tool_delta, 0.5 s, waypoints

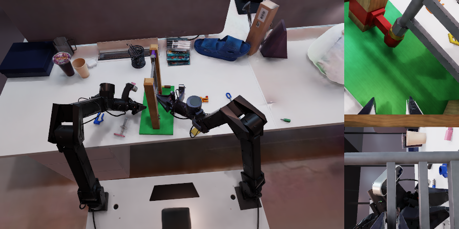R -75 729 538, -85 1 53, 1 100 0, 11. L -159 811 547, 78 55 31, 59 -47 -65, 29. Camera 863, -2 85 52, 100 2 0

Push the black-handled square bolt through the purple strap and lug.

R501501487500499500513 L501408401536478516499
